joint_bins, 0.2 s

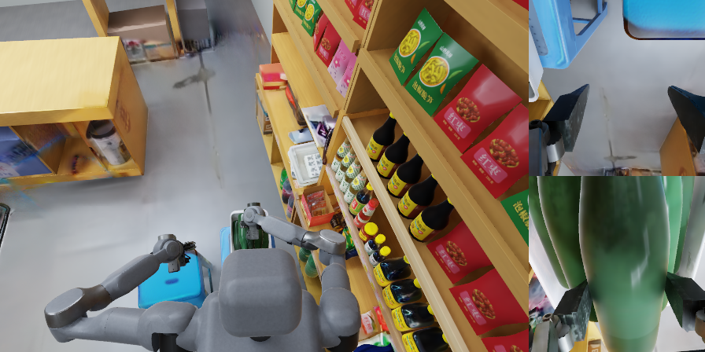R joints -6 78 -52 64 -62 29 -57, 563 38 108, 30 8 -95, -8 99 6, 61. L joints 23 -15 40 -112 66 -26 43, 420 338 196, 39 -3 -92, -13 99 -9, 68. Camera -122 7 1573, 56 -3 -82, -3 -100 2

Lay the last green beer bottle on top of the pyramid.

128 127 127 130 126 126 128 255 128 128 128 128 128 128 128 195
